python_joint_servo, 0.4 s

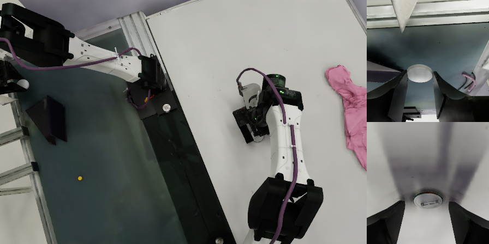R joints 58 134 108 -66 -1 -34, 240 31 17, -1 -1 -100, 100 2 -2, 66. L joints 160 137 123 -75 -2 -14, -411 455 52, -3 -1 -100, 9 100 -1, 37. Camera -28 -3 814, 8 19 -98, 93 -37 0
right.servo_j([1.007, 2.331, 1.886, -1.153, -0.012, -0.597])
right.gripper.move(0.066)
left.servo_j([2.794, 2.387, 2.149, -1.303, -0.033, -0.251])
left.gripper.move(0.037)

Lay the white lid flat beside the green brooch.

left.servo_j([2.717, 2.141, 1.975, -1.363, -0.030, -0.276])
left.gripper.move(0.026)
